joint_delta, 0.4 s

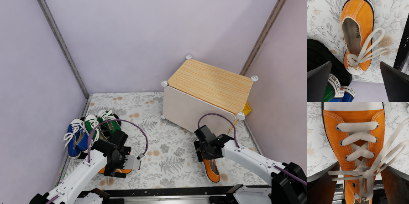R joints 29 75 44 -45 17 19, 211 -232 73, 35 -15 -93, 10 -98 20, 70. L joints -24 64 46 -63 2 74, 176 255 105, 12 -9 -99, -98 14 -14, 86. Camera -110 64 894, 66 -1 -75, -2 -100 0

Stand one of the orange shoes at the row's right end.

R500500500500501500460 L497498500492502495501
